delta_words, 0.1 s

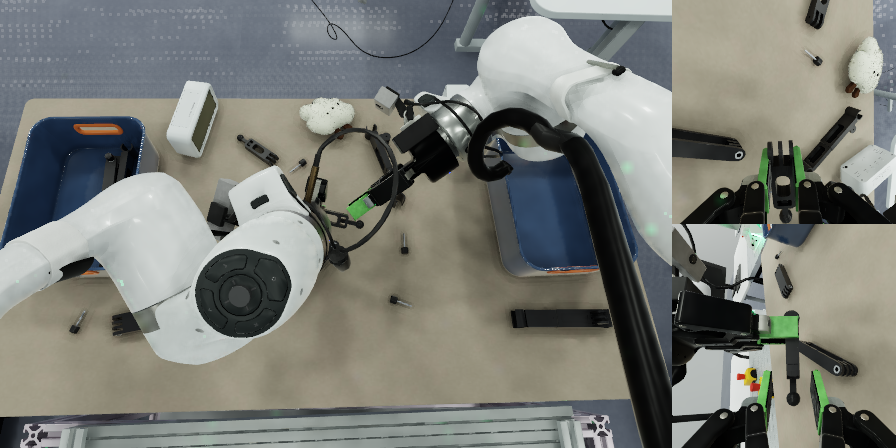R 53 586 233, -79 39 -48, 13 87 48, 39. L -13 595 223, 12 86 49, 23 -51 83, 22. Camera 717, 3 94 33, 100 -3 0

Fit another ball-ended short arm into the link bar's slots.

R left 5 down 3 near 2 tipaway 0 close 1 L right 1 up 1 near 1 tipaway 0 close 21
